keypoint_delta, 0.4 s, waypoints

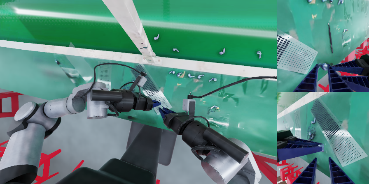R -25 568 -93, -63 65 42, 70 71 -5, 26. L -47 576 -65, 70 71 -5, 69 -69 -25, 21. Camera 686, -24 97 -3, 97 24 0

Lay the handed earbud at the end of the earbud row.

R481518511497496501504503500 L500500500486514504515485494
